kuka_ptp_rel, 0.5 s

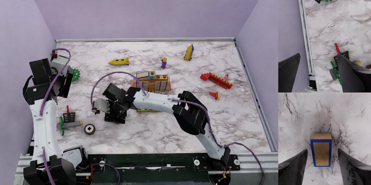R joints 62 129 101 -37 -14 -27, 216 156 26, -2 49 -87, 100 4 0, 53. L joints 14 62 65 -47 1 30, 279 396 222, 69 17 -71, -11 -93 -34, 65. Camera -166 52 944, 50 -1 -87, -1 -100 0

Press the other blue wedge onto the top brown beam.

R: PTP_REL {A1 -0.01, A2 -0.38, A3 1.79, A4 -2.14, A5 -0.06, A6 -0.04}
R: GRIP(0.0)
L: GRIP(65.3)
